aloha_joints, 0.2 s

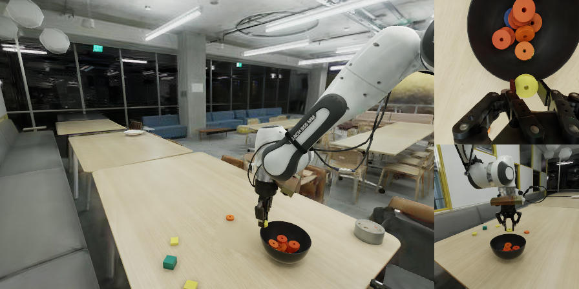R joints -8 18 6 -127 -4 146 -15, 555 -13 100, 0 -1 -100, -27 96 -1, 35. Camera 200 578 550, 69 -69 -24, -71 -71 1
[-0.134, 0.315, 0.108, -2.214, -0.067, 2.548, -0.255, 0.42]

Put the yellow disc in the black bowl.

[-0.179, 0.191, 0.106, -2.378, -0.027, 2.590, -0.320, 0.00]
